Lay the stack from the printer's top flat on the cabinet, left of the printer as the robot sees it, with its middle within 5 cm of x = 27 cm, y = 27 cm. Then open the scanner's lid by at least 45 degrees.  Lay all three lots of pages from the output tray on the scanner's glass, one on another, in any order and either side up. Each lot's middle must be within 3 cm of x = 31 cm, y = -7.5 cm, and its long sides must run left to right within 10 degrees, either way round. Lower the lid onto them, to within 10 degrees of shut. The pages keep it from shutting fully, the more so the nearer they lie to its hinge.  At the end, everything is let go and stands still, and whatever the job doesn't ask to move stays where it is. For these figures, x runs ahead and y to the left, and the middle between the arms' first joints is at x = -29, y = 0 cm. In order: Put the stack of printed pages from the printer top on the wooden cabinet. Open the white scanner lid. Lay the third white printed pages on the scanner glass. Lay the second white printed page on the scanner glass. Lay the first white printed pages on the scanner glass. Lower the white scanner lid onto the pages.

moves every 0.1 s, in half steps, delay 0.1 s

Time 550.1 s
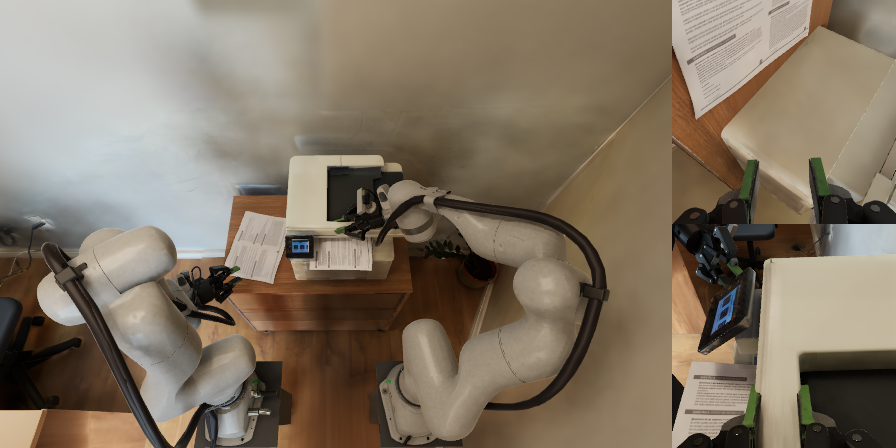C561 R503762385414550500500500600028e609666299 L420799358565544562493422562040e403655303

R501426514482500501490 L558466483471504457500
R502404520474500501490 L560470485469504457500
R501388528465500500490 L561476487470504459500
R501380536462500501490 L559478489472506460500
R501394536467498500490 L550484493478506468500
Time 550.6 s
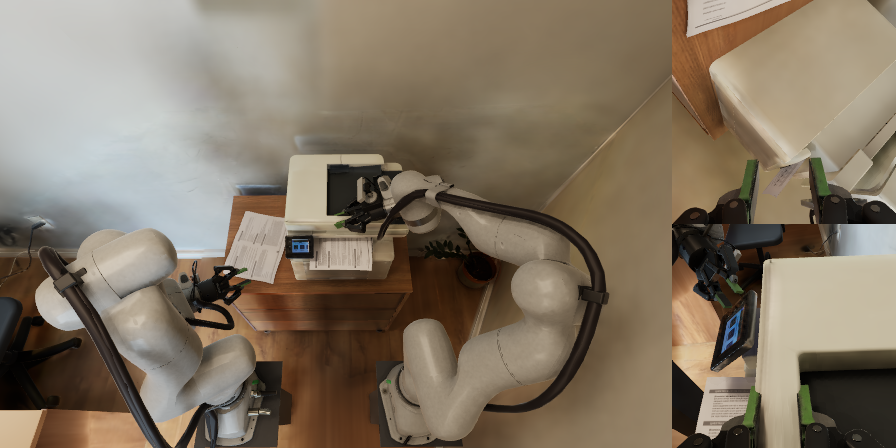C561 R503750387413549491500518598028e606663298 L431793354578535552475441577040e404654301

R500396543467498500490 L548486495478506470500
R501394549465498500490 L550488495478506468500
R501404549470500502490 L544492496480504471500
R501402557467500500490 L548496495478506470500
R500398565465500500490 L552496494477506466500
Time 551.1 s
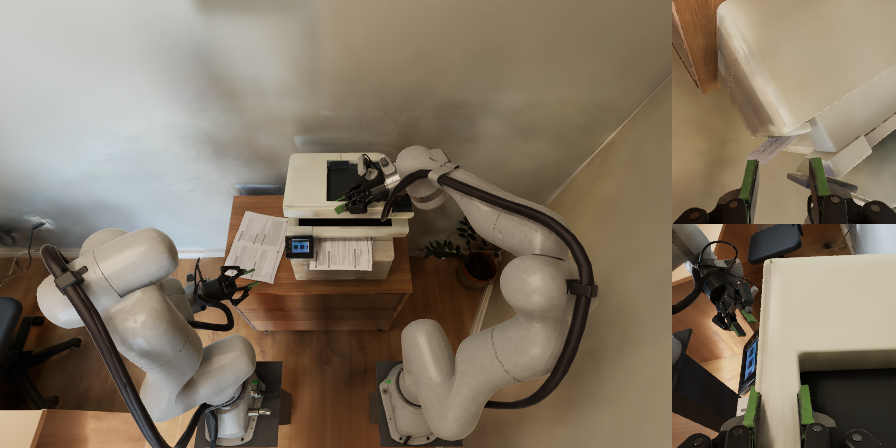C561 R503739392414547482500535594028e602662301 L438789352584528546468457584040e404654303

R500406563470500502490 L546498497480506469500
R500402575468502502490 L549502499478506472500
R500398584466502502490 L551502501474506470500
R499406582470504504490 L545502504477506474500
R499406592468504504490 L549504503473504477500
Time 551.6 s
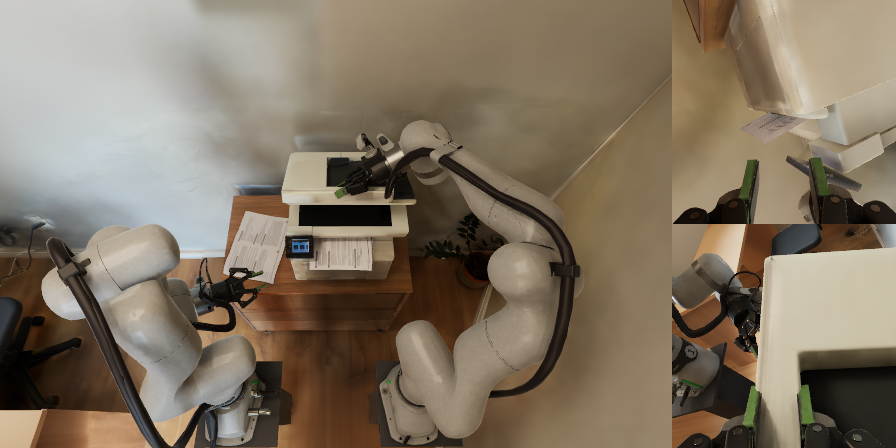C561 R503727399415544471499554584028e599665309 L446787349589519541464477590040e403656306

R499406600466506504490 L553504502469504475500
R499416594471506506490 L548504505474502481500
R499418602470506504490 L556504506469502477500
R498420610468506504490 L564504504465500476500
R500434596476506504490 L552506508472498481500
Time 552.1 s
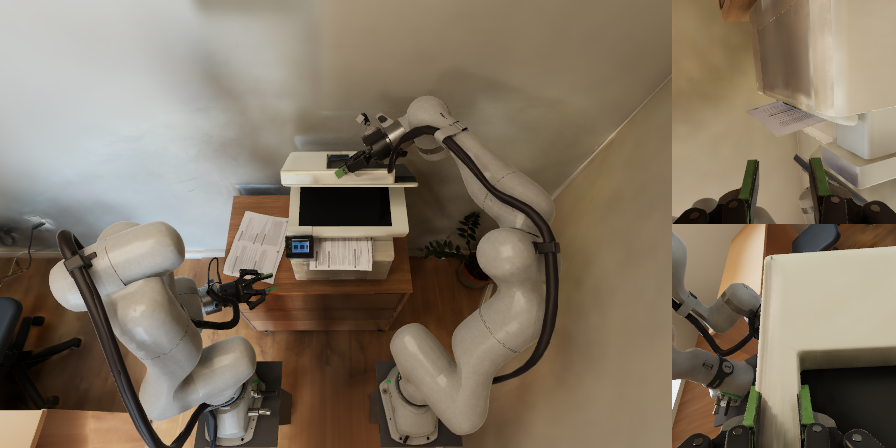C561 R503716408415537462499570571028e596673320 L455787346593516534465501594040e404658309

R499440600476506504490 L558506507470496479500
R499444602474506505490 L566506506465496478500
R498450598478506504490 L576506504458496473500
R499458590482506503490 L582506501456498472500
R499482549494506503490 L584506502454498472500
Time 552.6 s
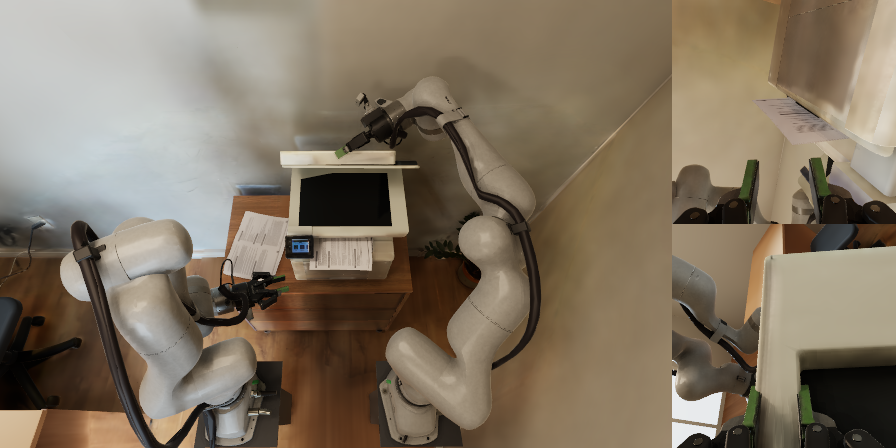C561 R503709419415530456499582558028e592683331 L466787345595511530468528590040e407660313

R498502513507506503490 L582506505454496472500
R499506504511506502490 L583506507454494472500
R499508504511506502490 L583506507454492472500
R499508504510504500490 L583506509456486472500
R499508504510504500490 L583506511456482472500
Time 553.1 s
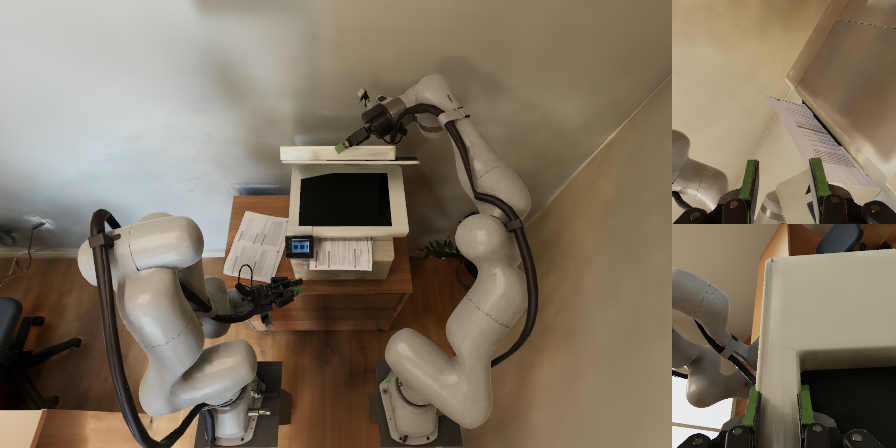C561 R503708420414528457499583556028e592686333 L482786343595504530474561575040e410664320

R499508504510504500490 L583506511456478474500
R499508504510502500490 L582504513456476474500
R499508504510502500490 L582504513454476474500
R499508504510502500490 L582502515454476474500
R499508504510502500490 L580504515455476476500
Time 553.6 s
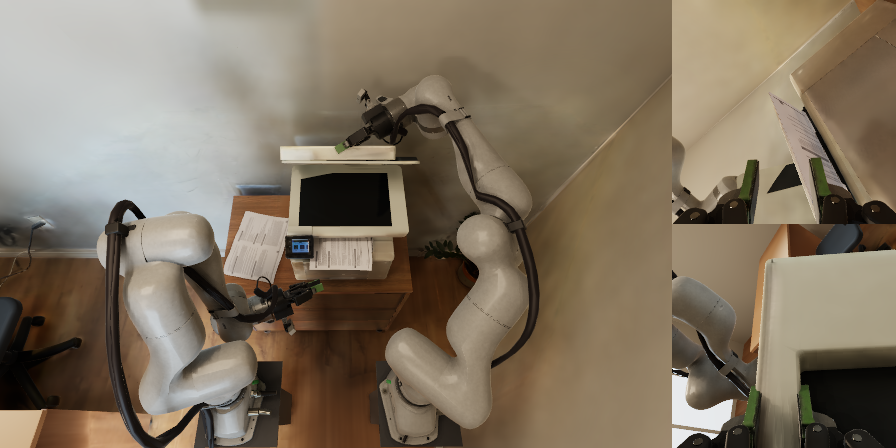C561 R503708420414528458499583556028e592686333 L495785344591499540477582553040e414667324

R499508504510502500490 L580504515457476476500
R499508504510502500490 L578504514457474476500
R499508504510502500490 L574504515457476476500
R499508504510502500490 L555506512468480482500
R499508504510502500490 L546506516472476483500
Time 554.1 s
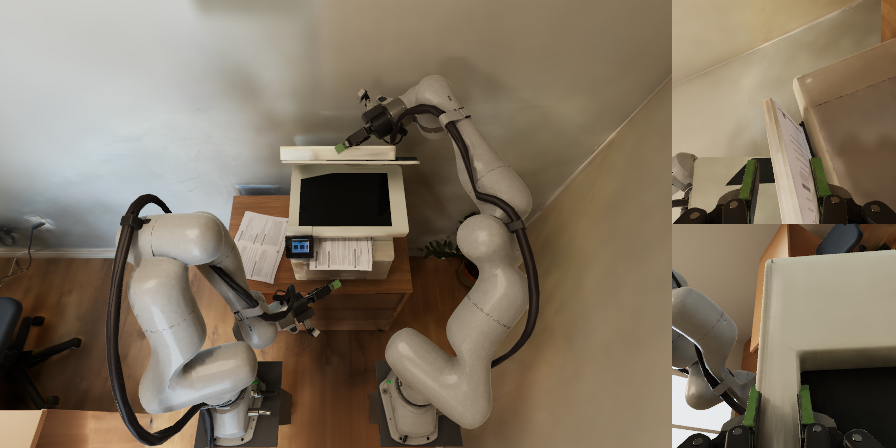C561 R503708420414528458499583556028e592686333 L508784345586499551485595526040e417671328

R499508504510502500490 L538508519475468484500
R499508504510502500490 L530508517479472488500e488546535
R499508504510502500490 L524508518481466487500e476562543
R499508504510502500490 L515508526479458486500
R499508504510502500490 L507510525484462491500
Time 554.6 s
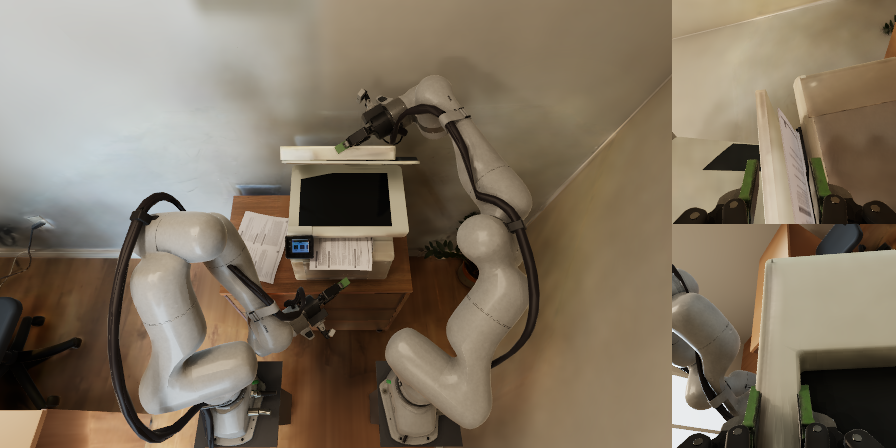C561 R503708420414528458499583556028e592686333 L513784347577499564491599512040e417676332

R499508504510502500490 L508512523486462492495e447596551
R499508504510502500490 L506514523486460492495e435618553
R499508504510502500490 L504514524487460494500
R499508504510502500490 L507516525485456495500
R499508504510502500490 L511518526483454495500e434664547
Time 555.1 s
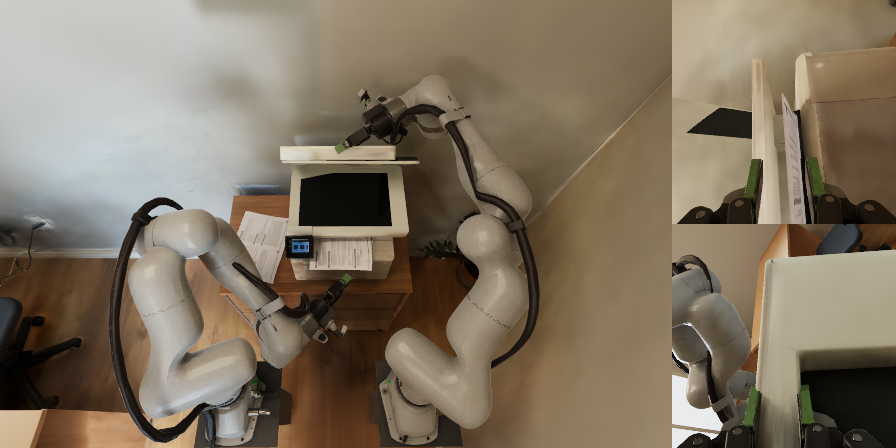C561 R503708420414528458499583556028e592686333 L514783349564500577498600502035e410689338

R499508504510502500490 L515518524485460497500e434664539
R499508504510502500490 L510522521488470500500
R499508504510502500490 L504526520491478504500
R499508504510502500490 L503522518495484505500
R499508504510502500490 L507514515497490507500
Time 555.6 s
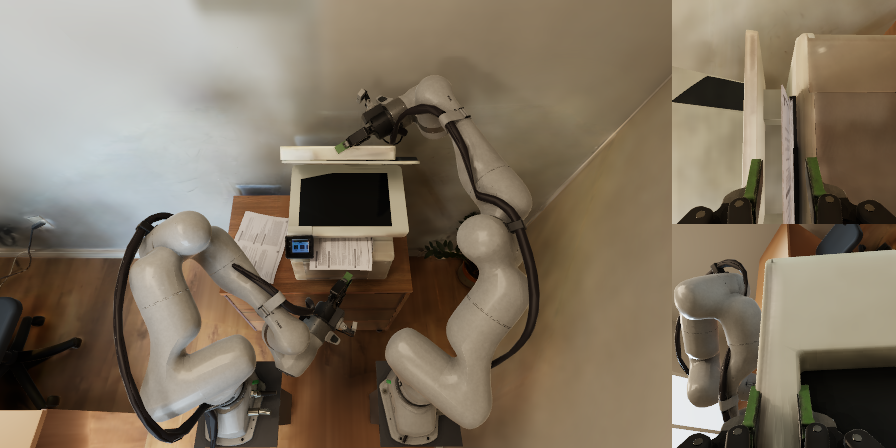C561 R503708420414528458499583556028e592686333 L515784350552503585502600495035e403705343

R499508504510502500490 L508510513499492506500
R499508504510502500490 L506508509499494506500
R499508504510502500490 L503508506499496504500
R499508504510502500490 L500506502
R499508504510502500490
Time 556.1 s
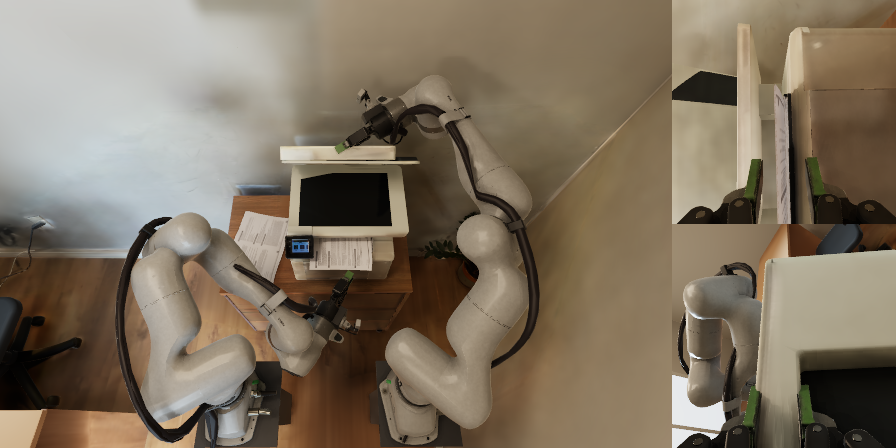C561 R503708420414528458499583556028e592686333 L516785352549504587500600495035e402709344

R499508504510502500490
R499508504510502500490
R499508504510502500490
R499508504510502500490
R499508504510502500490 L512500522
R499508504510502500490 L525500544
R499508504510502500490 L530500553e466534494
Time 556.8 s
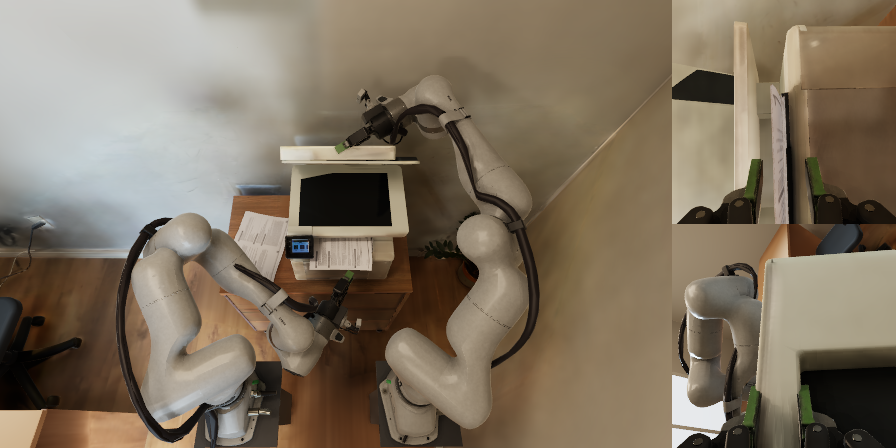C561 R503708420414528458499583556028e592686333 L517785354548505587500600495035e401710343

R499508504510502500490 L532504553e456548492
R499508504510502500490 L525508546
R499508504510502500490 L524508538
R499508504510502500490 L523506522e464560493
R499508504510502500490 L520504508e473550495
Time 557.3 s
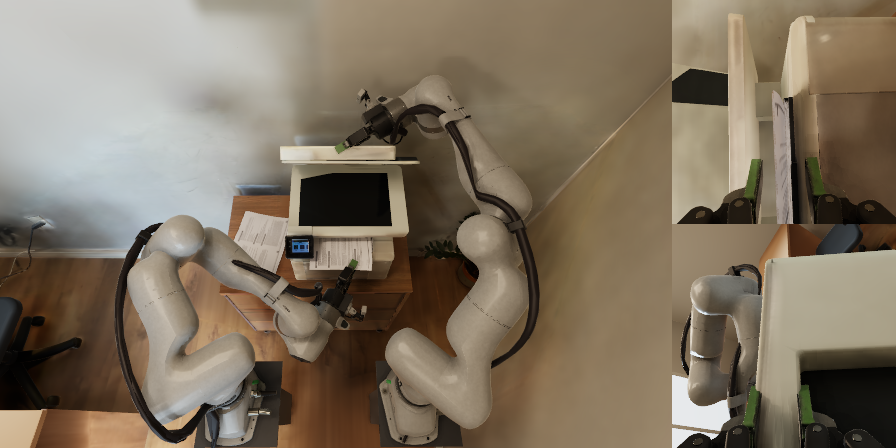C561 R503708420414528458499583556028e592686333 L520785363548505588499600494035e397714343

R499508504510502500490 L514504501
R499508504510502500490 L512504498
R499508504510502500490 L511502496502504498466
R499508504510502500490 L511500496502506498466
R499508504510502500526 L507492484506504499468e476540492
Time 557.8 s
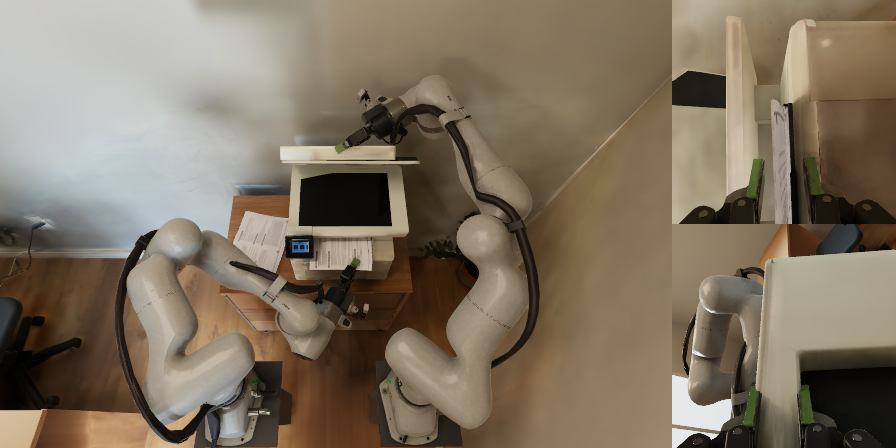C561 R503708420414528458499583556028e592686333 L522785363548505587500600494021e394719342

R499508504510502500526 L501484473510502500479e480542494
R509492525510502500526 L497482460510500500490
R516468544512500500519 L494482448510498500500
R523444555510498500509 L493484432506498499500
R519426559509496502500 L493488420
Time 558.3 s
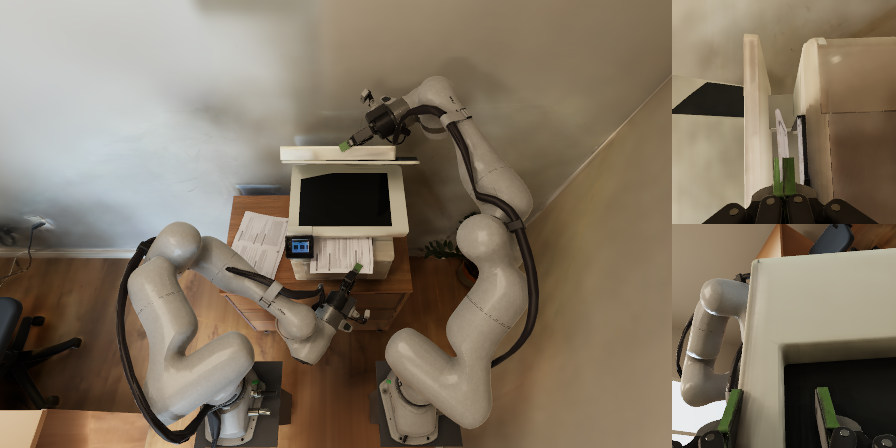C561 R507709424413530461502581558055e592687334 L523782358550499586500600501002e393724342

R511426537518502499500 L495492418502502500499
R504428511530508498500 L493494420502506500499
R505428481542512494500 L488494437502516500499
R508426456551514488500 L483494452502526500499
R510434433554514484500 L477492464502534502499
